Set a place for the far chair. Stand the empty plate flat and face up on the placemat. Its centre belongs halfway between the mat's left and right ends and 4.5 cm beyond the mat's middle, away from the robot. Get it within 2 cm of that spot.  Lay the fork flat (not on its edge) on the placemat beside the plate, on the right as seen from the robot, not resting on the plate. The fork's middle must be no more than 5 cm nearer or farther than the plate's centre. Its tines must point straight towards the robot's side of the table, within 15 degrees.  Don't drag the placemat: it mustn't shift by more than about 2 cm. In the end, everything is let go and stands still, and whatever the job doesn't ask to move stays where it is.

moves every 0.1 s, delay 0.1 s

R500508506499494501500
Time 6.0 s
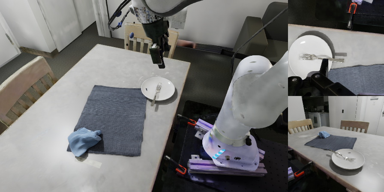C546 R518598387530595508475516404088e605515333

R499516512498487501500
R498525518496480502494
R499530523496476503494
R499533525495474503492
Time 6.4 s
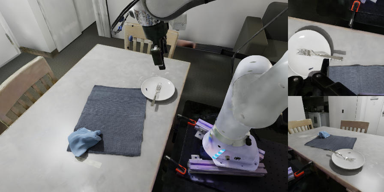C546 R518602390528596508486513402084e605515334

R499533526495473503500
R498532525496473504494
R498532525496472504500
R498532524496472504494
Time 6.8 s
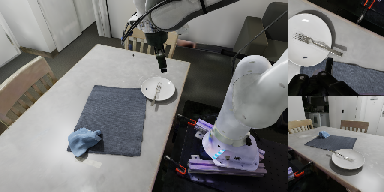C546 R518611397523597509510507401077e605514337

R498532524496472504500
R497532524496472503494
R497532524495472503500
R497533524495472503494
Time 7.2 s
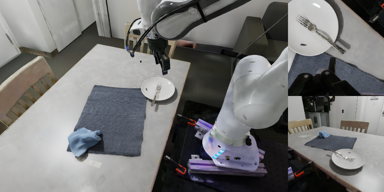C546 R517620403517598510536503407070e604514341

R496533525495472503500
R497533526496472504494
R496533525496472504500
R497533525496473504495
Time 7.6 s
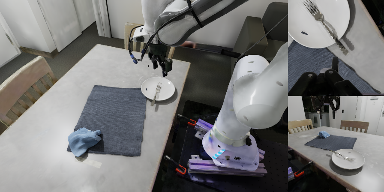C546 R517630410511599508559500419064e600512346

R497532525496473503500
R497532526496472503494
R496532526497472503500
R496523520498480502500
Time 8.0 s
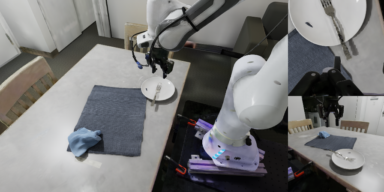C546 R517639416506600505578499438058e594511351

R495521518498482502500
R493518517497484502500
R493517518497484503500
R494513516498488502500
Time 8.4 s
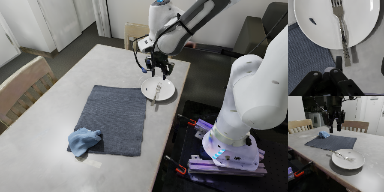C546 R517646420504600503588498453056e587511356

R495511516498490502494
R494509514499491502494
R494508513499492502495
R495508513499492502500
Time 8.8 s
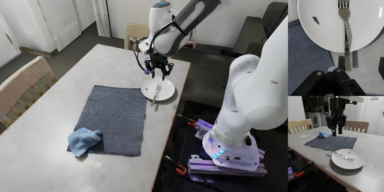C546 R516649423502600502593498462049e582511358

R495508512499492502500
R495508513499492502500
R495507512499493502500
R495504510500496502500
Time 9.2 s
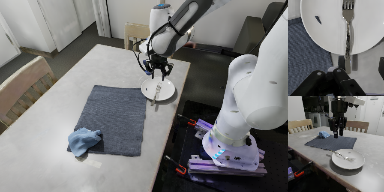C546 R516652424501600500595499469049e578511359

R496502509
R496500507
R496499506
R496499506
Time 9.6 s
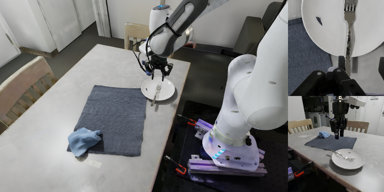C546 R516653425501600500596499471049e576511360

R497499505
R498500504
R499500502
hold
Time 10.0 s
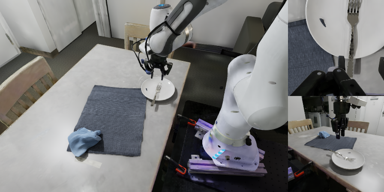C546 R515652427500600500596500472049e575511360

hold
hold
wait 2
R500511499
R501522499
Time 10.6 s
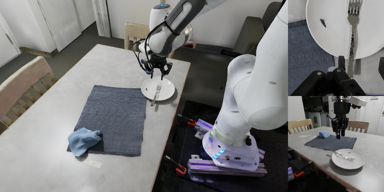C546 R515653427500600500596500472049e574511360

R502537499500499499490
R504548498500499498490
R506551499501499497493
R507550501502499496495
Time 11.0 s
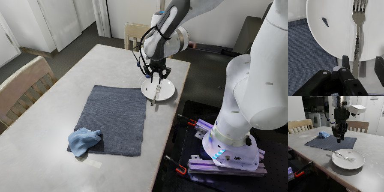C546 R514660426496600498596503471039e563513360

R507545501502498496495
R505538502501499496500
R503530503
R501523503
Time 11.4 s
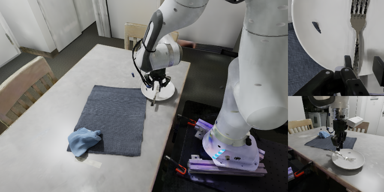C546 R516673426500600501596501472034e546518361

R499518502e489510516
R499515501e496507517
R499512500
R499510500
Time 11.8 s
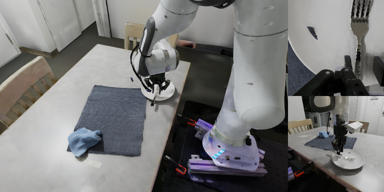C546 R516679426501600501596499472034e541521364

R498510500
R497510499
R497508499e502503513
R497506499e504502512
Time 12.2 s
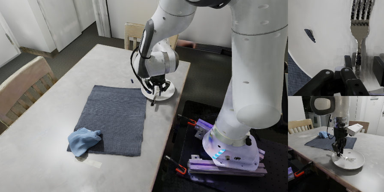C546 R516681427501600501596499472034e540523367

R498503500
hold
R498499500
R497499499
